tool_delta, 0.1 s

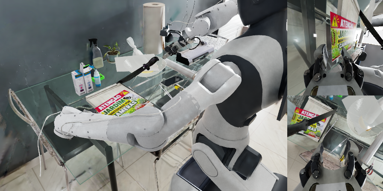R 122 449 1034, -65 72 23, 32 -1 95, 67. L -232 640 721, 16 61 78, 38 -76 52, 44. Camera 727, 0 57 82, 100 0 0

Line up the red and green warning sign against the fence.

R508496496497504503499 L500500500500500500501
